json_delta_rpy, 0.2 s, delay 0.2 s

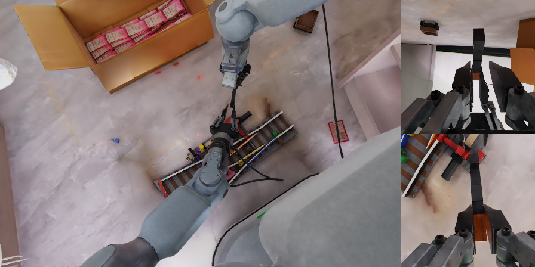R 419 -113 186, -19 0 -98, 72 68 -14, 12. L 367 -61 177, 61 -70 -37, 71 69 -13, 19. Camera 151 199 1089, 21 -14 -97, -55 -84 0

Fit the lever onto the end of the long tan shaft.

{"right": {"position": {"x": -0.1, "y": -0.4, "z": 0.6}, "rotation": {"roll": -0.5, "pitch": -1.9, "yaw": 3.1}, "grip": 0.00}, "left": {"position": {"x": 0.1, "y": -1.3, "z": 1.3}, "grip": 0.18}}
